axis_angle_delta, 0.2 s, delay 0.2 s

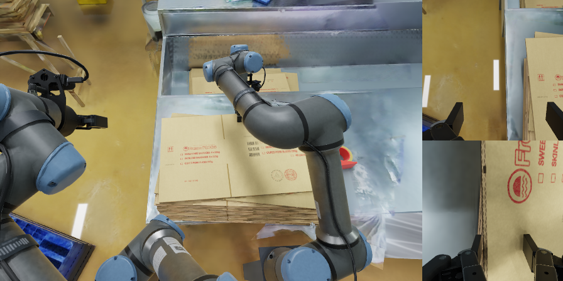R 636 -155 152, -57 -2 -82, -82 -4 57, 48. L 373 326 518, 47 1 -88, 1 -100 0, 87. Camera 10 2 1047, 49 -2 -87, -4 -100 0

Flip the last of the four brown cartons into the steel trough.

right position: -0.4 0.0 -0.1; rotation: 0.19 0.98 0.10 0.4; gripper: 4.3
left gripper: 8.7
